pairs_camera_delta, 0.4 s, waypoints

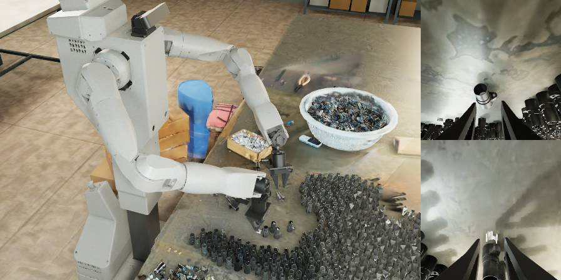R 184 336 1765, 1 83 56, 46 -50 73, 29. L 303 199 1946, 8 98 17, 99 -11 13, 29. Camera 1310, 0 -83 -56

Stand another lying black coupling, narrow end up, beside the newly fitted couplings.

R: position x=-3 y=+16 z=+13 rotation rx=+0.1 ry=+0.9 rz=+0.7 grip=-6 | L: position x=-8 y=+15 z=-3 rotation rx=-0.4 ry=-5.4 rz=-3.1 grip=+1
